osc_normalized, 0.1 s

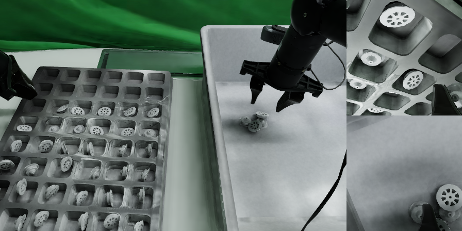R 466 -150 66, 15 8 -98, -28 -95 -12, 45. L 479 333 71, 25 -34 -91, 85 53 3, 23. Camera 29 33 509, 66 1 -75, 2 -100 1

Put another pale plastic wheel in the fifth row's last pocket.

[0.000, -0.003, -0.027, -0.011, 0.010, 0.018, 0.19, -0.006, 0.000, -0.021, 0.000, 0.000, 0.000, 0.91]
